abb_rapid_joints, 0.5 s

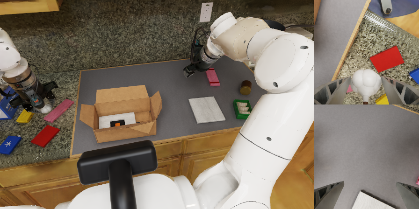R joints 65 -61 -89 -79 121 34 28, 572 -331 217, 53 12 -84, 37 -92 10, 72. L joints -49 -40 35 -89 -18 -32 -84, 475 270 215, 24 3 -97, -46 88 -9, 40. Camera -118 -31 735, 71 -14 -69, -19 -98 0
T_ROB_R: MoveAbsJ [65.0,-61.3,-89.3,-79.5,121.4,34.2,28.5], vmax, fine, tool0;
T_ROB_R: g_MoveTo 71.8;
T_ROB_L: MoveAbsJ [-49.1,-39.6,35.1,-89.1,-18.3,-32.0,-84.0], vmax, fine, tool0;
T_ROB_L: g_MoveTo 40.4;

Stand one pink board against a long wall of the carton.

T_ROB_R: MoveAbsJ [61.7,-57.1,-90.3,-76.5,126.8,33.8,21.2], vmax, fine, tool0;
T_ROB_L: MoveAbsJ [-52.4,-48.2,38.3,-86.3,-26.1,-32.2,-81.5], vmax, fine, tool0;
T_ROB_L: g_MoveTo 0.0;
